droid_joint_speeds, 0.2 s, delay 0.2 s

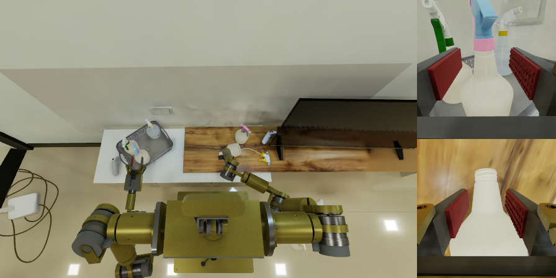R joints -83 104 -153 83 -22 -83 137, 467 -78 40, 44 8 -89, 85 27 45, 43. L joints -50 -98 86 -94 14 -35 -5, 408 475 122, 100 0 -4, -1 -100 -5, 53. Camera -9 2 1410, 39 2 -92, 0 -100 -2

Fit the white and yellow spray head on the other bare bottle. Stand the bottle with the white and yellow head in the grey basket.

[-0.01, 0.00, -0.03, 0.16, -0.01, -0.16, -0.03, 0.46, 0.00, 0.00, 0.00, 0.00, 0.00, 0.00, 0.00, 0.33]
